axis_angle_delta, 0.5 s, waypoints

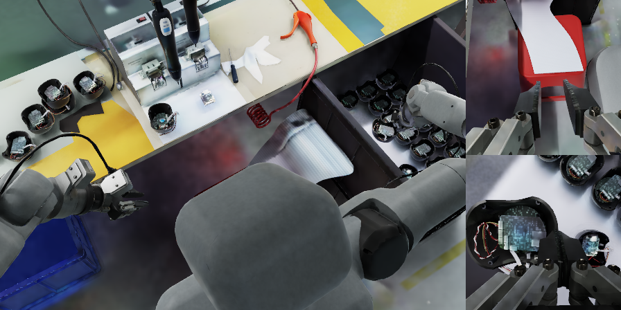R 288 -758 -153, 14 -22 -97, -76 -65 4, 4. L 356 76 152, 1 -57 -82, -100 -1 0, 21. Camera -74 93 1089, 40 -24 -88, -51 -86 0

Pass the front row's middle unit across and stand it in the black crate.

right position: 0.6 -0.4 -10.3; rotation: 0.11 -0.50 -0.86 3.8; gripper: 0.0
left position: 0.0 0.0 0.0; gripper: 2.2
